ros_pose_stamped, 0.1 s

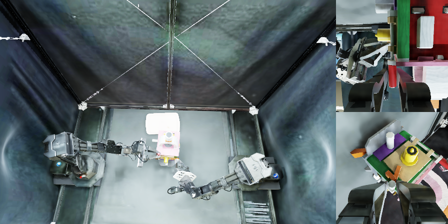R 36 -59 125, 80 39 -46, 5 71 70, 13. L 58 47 173, -6 -98 -17, 100 -7 1, 10. Camera -212 12 1254, 44 -1 -90, 2 -100 2
right_pose: {position: {x: 0.0363, y: -0.0585, z: 0.1250}, orientation: {x: 0.192, y: 0.831, z: 0.329, w: 0.405}}
right_gripper: {position: 0.0126}
left_pose: {position: {x: 0.0584, y: 0.0467, z: 0.1726}, orientation: {x: 0.560, y: 0.520, z: -0.468, w: 0.444}}
left_gripper: {position: 0.0101}

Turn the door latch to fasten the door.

right_pose: {position: {x: 0.0324, y: -0.0569, z: 0.1251}, orientation: {x: 0.189, y: 0.832, z: 0.333, w: 0.403}}
right_gripper: {position: 0.0122}
left_pose: {position: {x: 0.0585, y: 0.0467, z: 0.1726}, orientation: {x: 0.560, y: 0.521, z: -0.468, w: 0.443}}
left_gripper: {position: 0.0000}
